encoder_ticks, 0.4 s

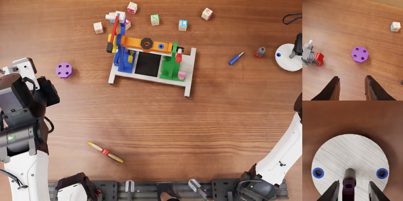R joints -29 137 120 -59 -4 -18, 466 -494 68, 25 -5 -97, -20 -98 0, 32. L joints 17 55 49 -33 0 -1, 296 345 240, 76 23 -61, 30 -95 1, 29. Camera 37 35 886, 30 0 -95, -1 -100 -1
1718,3603,3411,1378,2003,1848,32,2240,2672,2610,1677,2046,2035,29

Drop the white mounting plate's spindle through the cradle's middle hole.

1720,3602,3409,1379,1994,1848,31,2240,2672,2610,1677,2046,2035,30
